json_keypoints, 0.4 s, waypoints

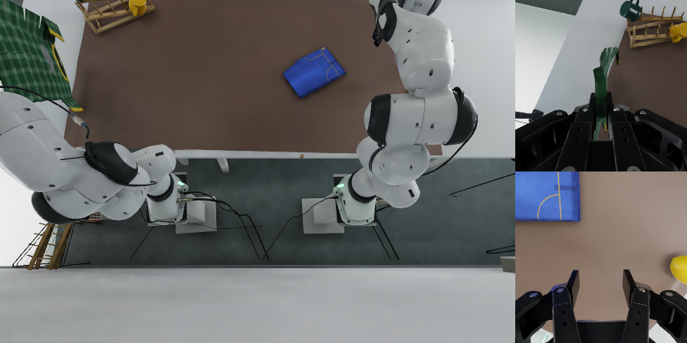R 503 -446 229, 0 0 -100, 54 -84 0, 51. L 323 718 575, 48 29 -83, 34 -93 -13, 12. Camera -237 15 1139, 25 0 -97, 1 -100 0
{"right": {"points": [503.4, -445.9, 348.9, 484.5, -416.6, 228.8, 522.5, -476.1, 229.0]}, "left": {"points": [265.4, 682.9, 674.6, 328.6, 703.2, 573.4, 317.7, 732.6, 577.4]}}

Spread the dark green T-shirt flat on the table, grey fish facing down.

{"right": {"points": [503.3, -445.9, 349.0, 484.4, -416.5, 228.8, 522.7, -476.2, 229.1]}, "left": {"points": [272.3, 706.8, 694.2, 328.9, 739.7, 593.1, 319.6, 757.2, 595.6]}}
